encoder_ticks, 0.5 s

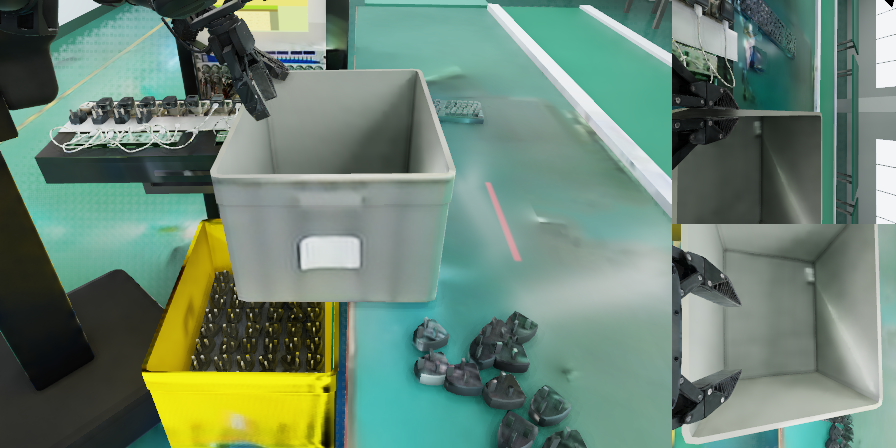R joints 105 -49 -109 -129 -160 37 -64, 237 -550 333, 27 -29 -92, -72 -69 0, 86. L joints -80 1 -90 -90 97 23 47, 475 -295 284, 60 -62 -51, -72 -69 0, 12. Camera -255 -1231 687, 56 58 -59, 72 -70 0
3244,1496,803,580,231,2467,1317,86,1141,2054,1019,1029,3153,2307,2579,12

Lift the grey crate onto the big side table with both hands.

3243,1521,781,420,136,2356,1242,86,1141,2054,1019,1029,3153,2307,2579,0
